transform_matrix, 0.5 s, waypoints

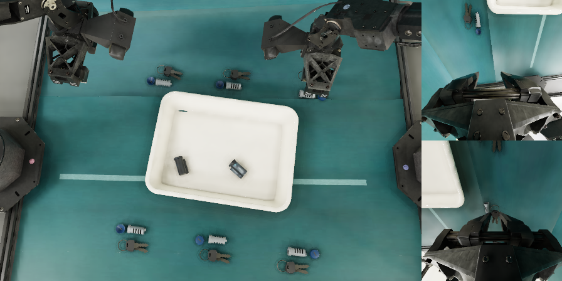R 197 -203 55, 0 -2 -100, 99 -14 0, 21. L 179 257 131, -1 2 -100, -99 13 2, 60. Camera -179 -3 797, 29 2 -96, 2 -100 -2
right matrix: 0.144 0.990 -0.001 0.197 0.989 -0.144 -0.018 -0.203 -0.018 0.002 -1.000 0.055; gripper: 0.021
left matrix: -0.132 -0.991 -0.014 0.179 -0.991 0.132 0.017 0.257 -0.015 0.016 -1.000 0.131; gripper: 0.060

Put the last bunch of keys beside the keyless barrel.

right matrix: 0.145 0.989 -0.010 0.194 0.989 -0.145 -0.025 -0.203 -0.026 -0.006 -1.000 0.051; gripper: 0.015
left matrix: -0.131 -0.991 -0.014 0.179 -0.991 0.130 0.017 0.257 -0.015 0.016 -1.000 0.130; gripper: 0.061
